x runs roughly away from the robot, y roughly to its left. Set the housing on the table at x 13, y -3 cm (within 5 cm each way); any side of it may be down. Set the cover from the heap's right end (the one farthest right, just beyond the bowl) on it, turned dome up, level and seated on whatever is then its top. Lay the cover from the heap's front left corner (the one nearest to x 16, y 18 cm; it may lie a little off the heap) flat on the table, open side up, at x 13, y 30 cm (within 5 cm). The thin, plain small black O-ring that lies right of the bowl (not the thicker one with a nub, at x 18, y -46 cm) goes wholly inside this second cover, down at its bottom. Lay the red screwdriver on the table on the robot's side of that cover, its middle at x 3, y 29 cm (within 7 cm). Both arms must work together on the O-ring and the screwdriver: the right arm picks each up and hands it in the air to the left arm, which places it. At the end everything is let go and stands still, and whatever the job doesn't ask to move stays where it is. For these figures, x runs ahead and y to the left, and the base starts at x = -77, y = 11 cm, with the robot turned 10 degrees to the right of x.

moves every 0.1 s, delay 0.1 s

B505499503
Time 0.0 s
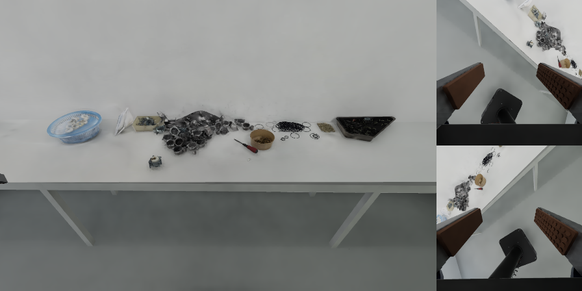C540 R624574312493582557577541451075 L377590320501582558578463550076 E500539

B510499502
B515498502
B518497502
B519497502
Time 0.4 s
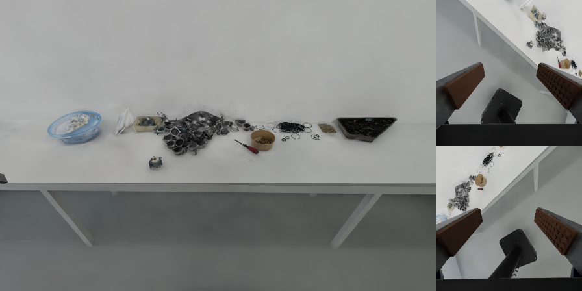C540 R624574312493582557577541451075 L377590321501582558578463550076 E500539

B519497502
B519497503
B519497503
B519497502
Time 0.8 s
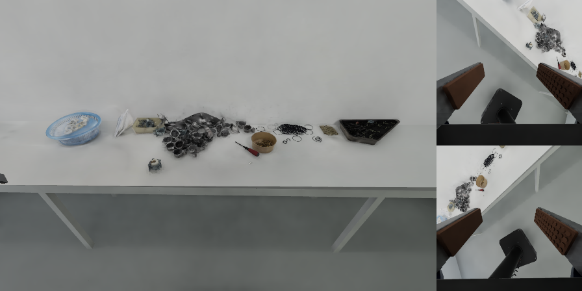C540 R626576312493582557577541451075 L379592321501582558578463550076 E500539

B519497502
B519497502
B519497502
B519497502
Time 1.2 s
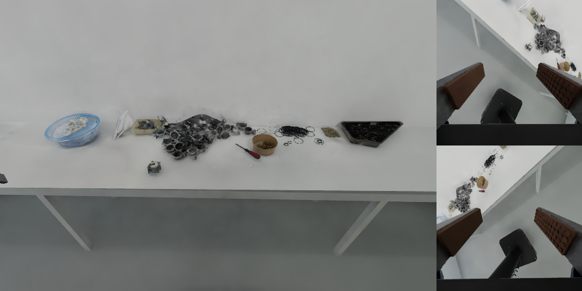C539 R625577314493582557577541451075 L378593322501582558578463551076 E500539

B519497502
B519497502
B519497502
B519497502
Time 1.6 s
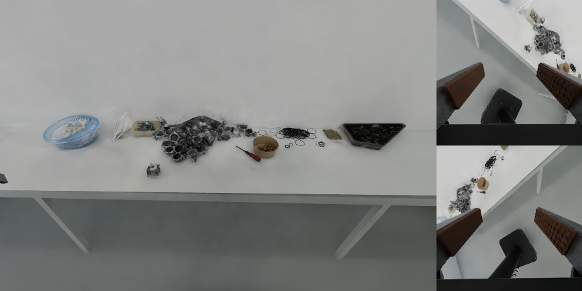C540 R631576310493582557577541450075 L384591320501582558578463550076 E500539

B519497503
B519497503
B519496502
B519496502
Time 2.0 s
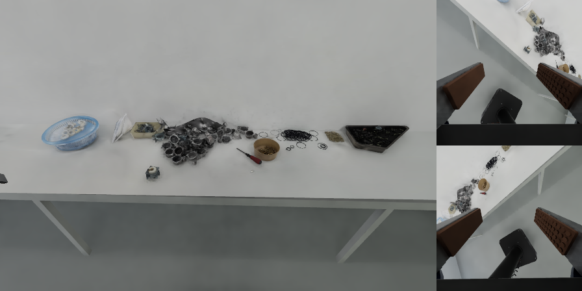C540 R629571310493582557576541450075 L382587321502582558579463550076 E500539

B519497502
B519497502
B519497502
B519497502
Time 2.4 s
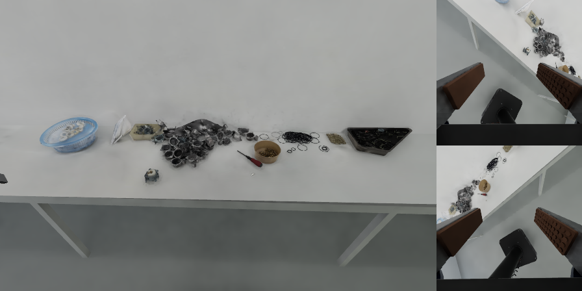C540 R624573310492582557577541451075 L377588316500582558578463551076 E500539

B519497502
B519497502
B519497503
B519497503
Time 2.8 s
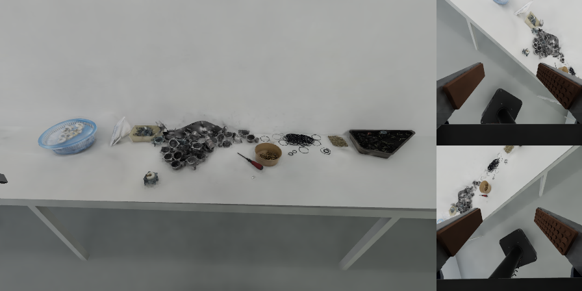C540 R624578312493582557577541451075 L377593320501582558578463551076 E500539

B519497502
B519497502
B519497502
B519497502
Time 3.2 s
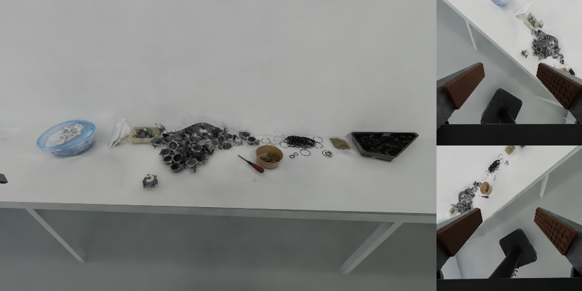C540 R624573312493582557576541450075 L377589323502582558579463550076 E500539

B519496502
B519496502
B519496502
B519497502
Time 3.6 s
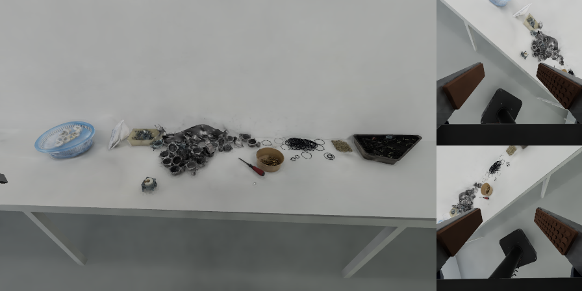C540 R625576312493582557577541451075 L378591320501582558578463551076 E500539

B519497503
B519497503
B519497502
B519497502
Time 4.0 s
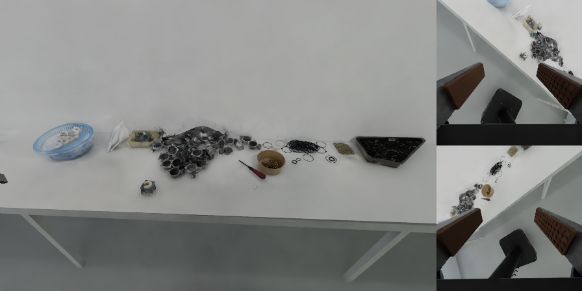C540 R625575312493582557577541451075 L378591320501582558578463551076 E500539

B519497502
B519497502
B519497502
B519497502
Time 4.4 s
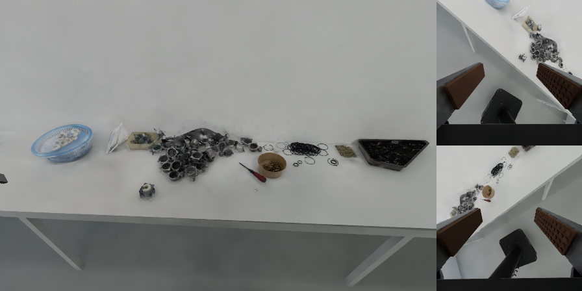C540 R626577312493582557577541451075 L378592320501582558578463550076 E500539

B519497502
B519497502
B519497502
B519497502
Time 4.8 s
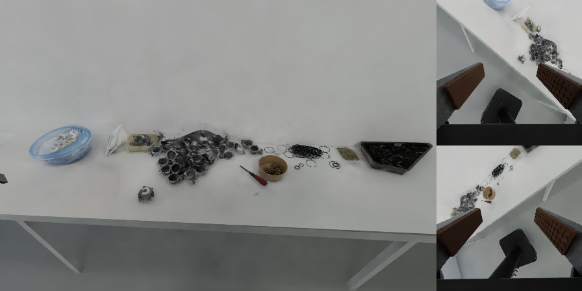C540 R625576311493582557576541450075 L378592322501582558579463550076 E500539

B519497503
B519497503
B519496502
B519496502
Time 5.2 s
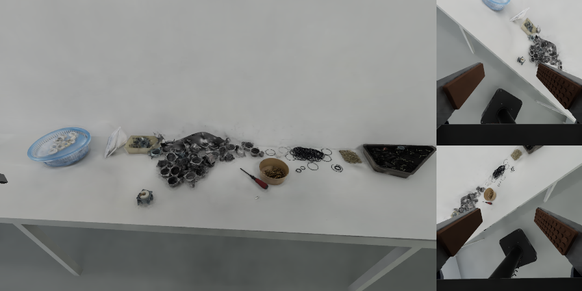C540 R625577311493582557576541450075 L378592321501582558578463550076 E500539

B519496502
B519497502
B519497502
B519497502
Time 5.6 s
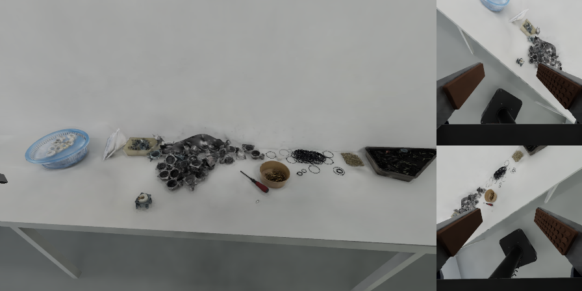C540 R628573315493582557577541450075 L381588325501582558578463550076 E500539

B519497502
B519497503
B519497502
B519497502
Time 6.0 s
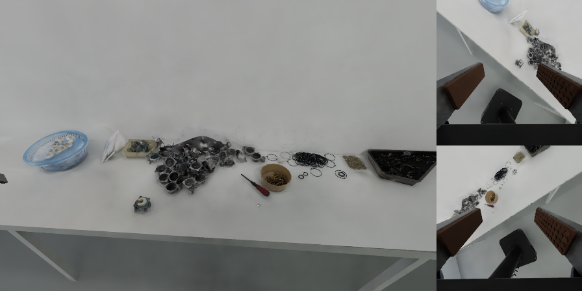C540 R623579312493582557576541450075 L376594322501582558579463550076 E500539

B519497502
B519497502
B519497502
B519497503
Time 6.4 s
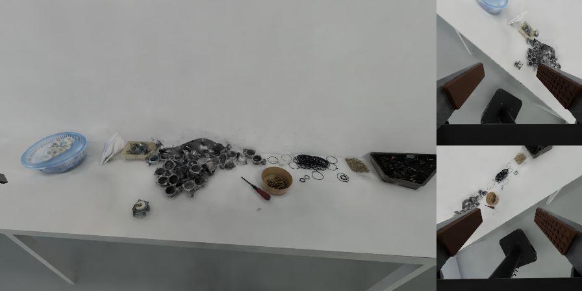C540 R627574312493582557576541450075 L380589322501582558578463550076 E500539

B519497503
B519497502
B519496502
B519496502
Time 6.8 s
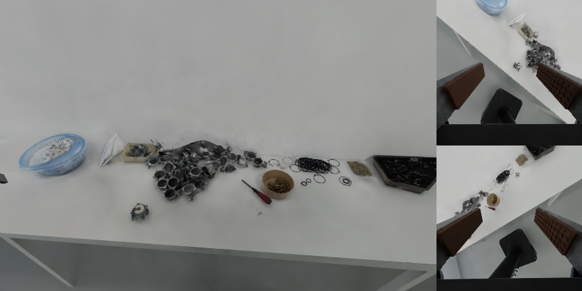C540 R627576310493582557576541450075 L380591320501582558579463550076 E500539

B519496502
B519497502
B519497502
B519497503
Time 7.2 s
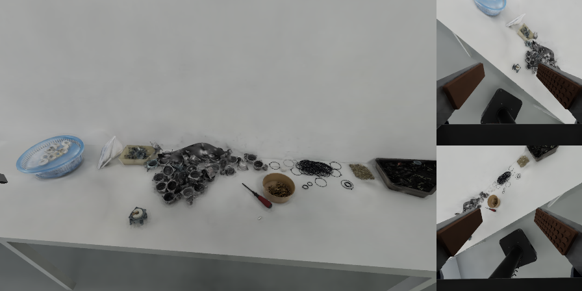C540 R625577310494582557576541449075 L378592324502582558579463549076 E500539

B519497502
B519497502
B519497502
B519497503
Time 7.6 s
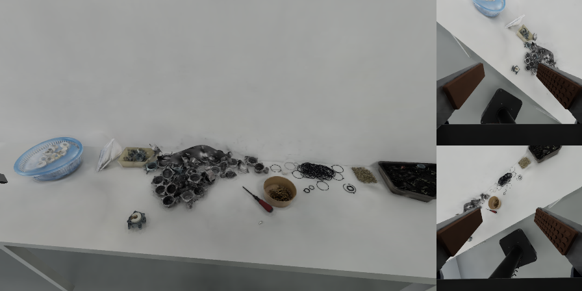C540 R627575311493582557576541450075 L380591321501582558578463550076 E500539

B519497503
B519497502
B519497502
B519497502
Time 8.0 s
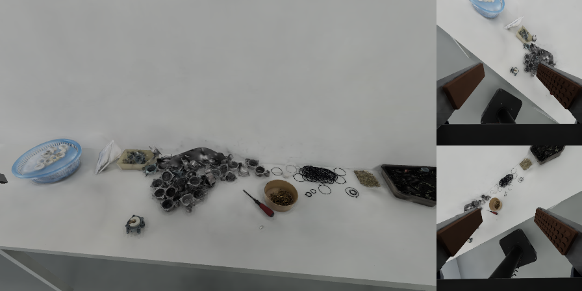C540 R627575312493582557577541450075 L380591322501582558578463550076 E500539

B519497502
B519496502
B519496502
B519496502
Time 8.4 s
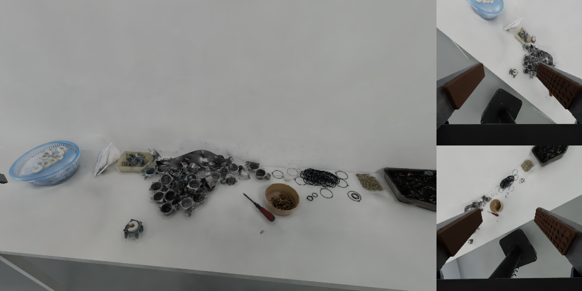C540 R620575311494582557576541450075 L373590323502582558579463549076 E500539

B519497503
B519497503
B519497502
B519497502
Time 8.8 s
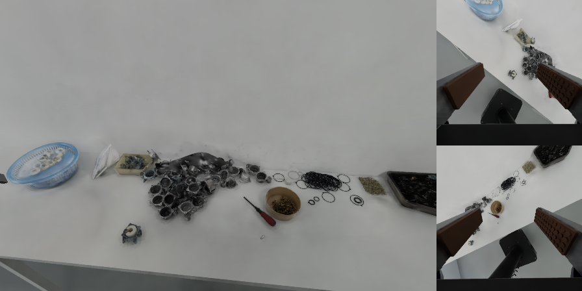C540 R626575312493582557577541451075 L379590320501582558578463550076 E500539

B519497502
B519497502
B519497502
B519497502
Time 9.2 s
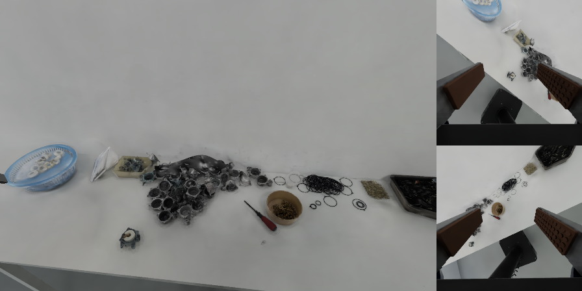C540 R624575313493582557576541450075 L377590323501582558578463550076 E500539

B519497502
B519497503
B519497503
B519496502
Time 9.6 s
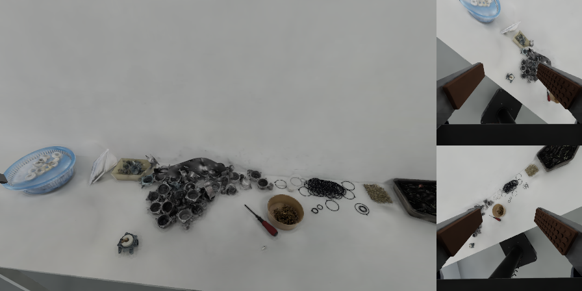C540 R625577310493582557576541450075 L378592321501582558579463550076 E500539

B519496502
B519496502
B519497502
B519497502
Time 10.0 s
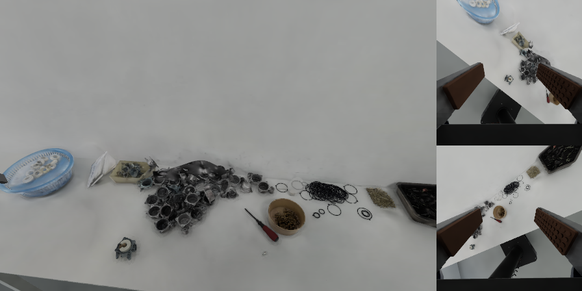C541 R625575310494582557576541450075 L378590321502582558579463549076 E500539

B519497502
B519497502
B519497502
B519497503
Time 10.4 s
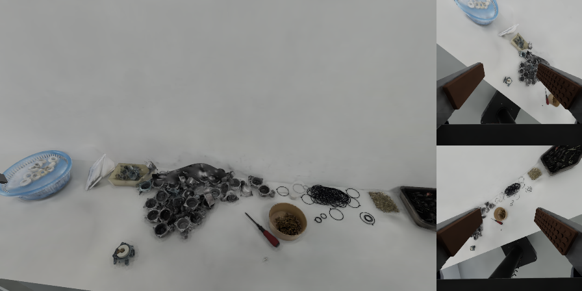C539 R625576312493582557576541450075 L378592322501582558578463550076 E500539

B518497503
B518497502
B518497502
B519497502
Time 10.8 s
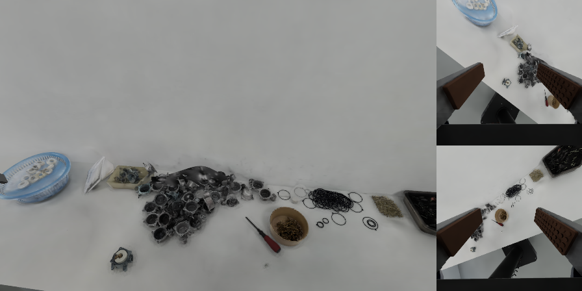C540 R626572316493582557577541450075 L379588325501582558578463550076 E500539

B519497502
B519496502
B519496502
B519496502
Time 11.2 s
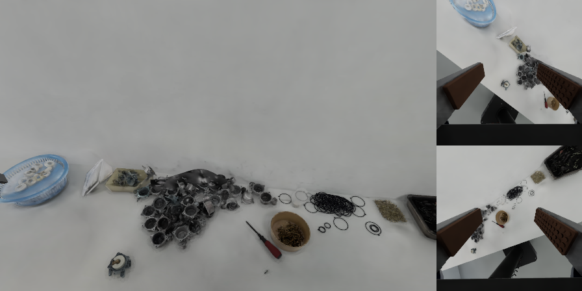C540 R626575312493582557577541450075 L379591321501582558578463550076 E500539

B519497502
B519497503
B519497503
B519497502
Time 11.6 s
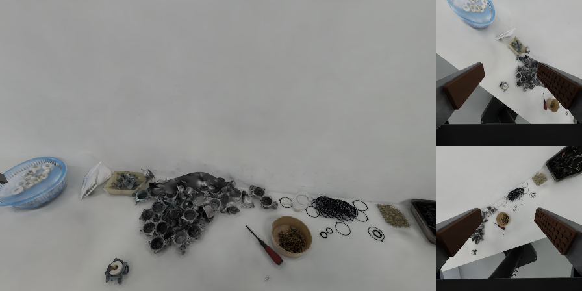C540 R627575312493582557577541451075 L380590320501582558578463551076 E500539

B514498502
B509498501
hold
hold
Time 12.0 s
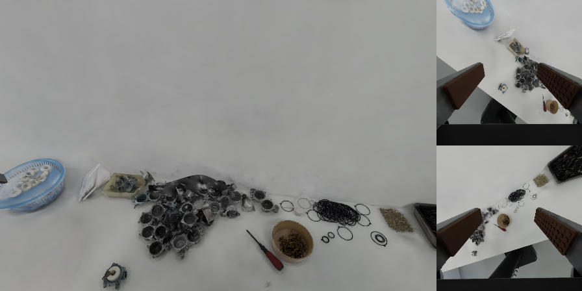C540 R628580314493582557577541451075 L381595321501582558578463551076 E500540

hold
hold
E500594
E500594
E500549
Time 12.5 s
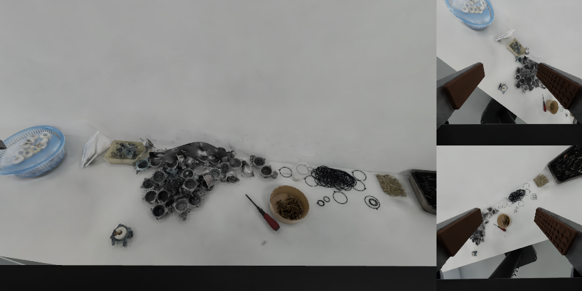C549 R626575307494582557575541449075 L379590322503582558580463548076 E500549

E500510
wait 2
L499500500
L495500502499498501500
L489500504499495502500
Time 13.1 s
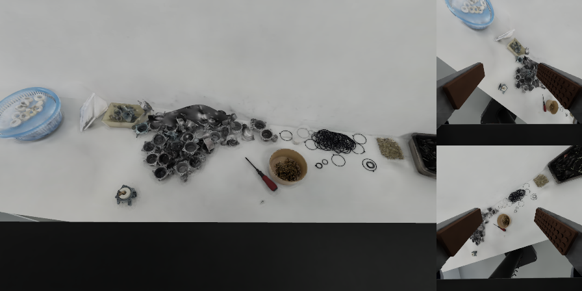C558 R626571309493582557576541450075 L378586319500582558578464551076 E500558

L484500506498494502500
L482500508497493502500
L480500510497492504500
L480501513497491505500
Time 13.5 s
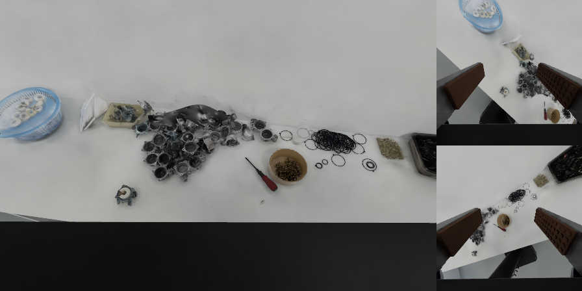C558 R626571309493582557576541450075 L372586323493583555573467560076 E500558

L481502516497491505500
L484506519496492504500
L489510522496493504500
L494515523496493503500
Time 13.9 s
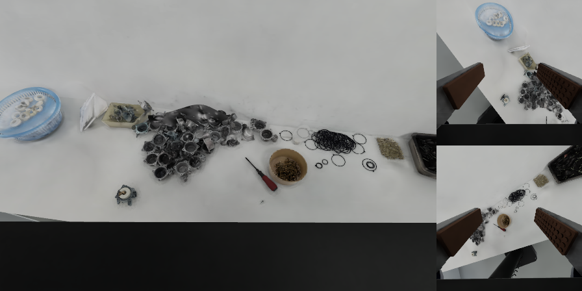C558 R626571309493582557576541450075 L364588332479585549564474572076 E500558

L501522525496494502500
L507530525495494501500
L516539523494496500500
L523549519494496498500
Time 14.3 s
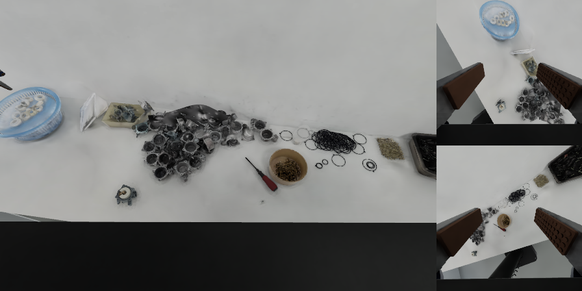C558 R626571309493582557576541450075 L366598342474587543557478579076 E500558

L529558512493496496500
L535565504492497495500
L537570495491496494500
L542574485491496493500
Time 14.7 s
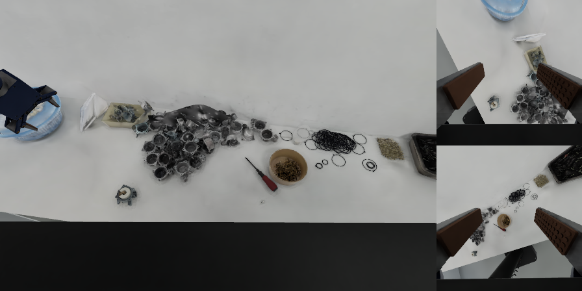C558 R626571309493582557576541450075 L378623347478592532549482585076 E500558

L544573476490496492500
L545570468489495491500
L543566461490494492500
L539559458490494492500
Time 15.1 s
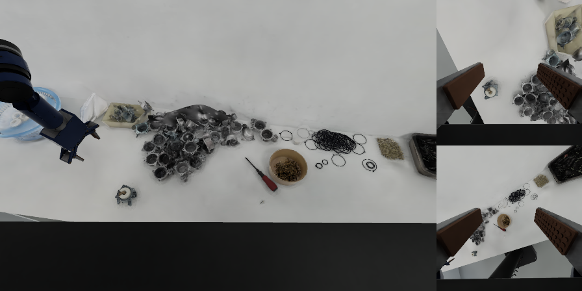C558 R626571309493582557576541450075 L397653336488598517539488592076 E500558

L538550458490495492500
L533541461492495494500
L527531466493496495500
L520521474495497497500
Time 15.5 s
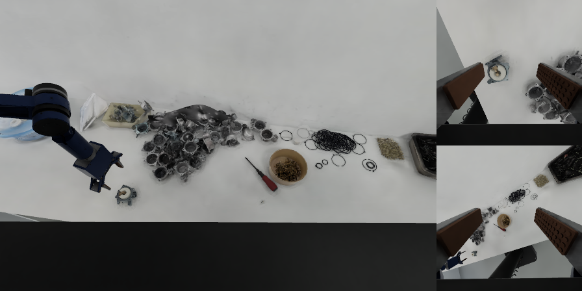C558 R626571309493582557576541450075 L412673320498600504530497595076 E500558

L511512486497498499500
L504504495
hold
hold
